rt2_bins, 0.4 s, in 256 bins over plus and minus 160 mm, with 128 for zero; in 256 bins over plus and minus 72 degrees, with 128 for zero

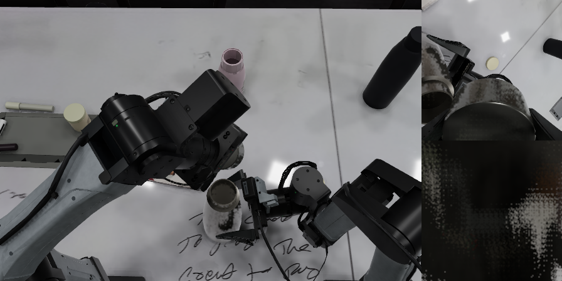R 153 31 118, -16 99 -5, 99 16 -2, 97. L 197 27 332, 33 -36 -87, 66 -57 49, 59. Camera -47 33 900, 42 2 -91, 2 -100 -1

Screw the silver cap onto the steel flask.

0 128 128 128 128 128 128 152 128 128 128 128 128 128 209
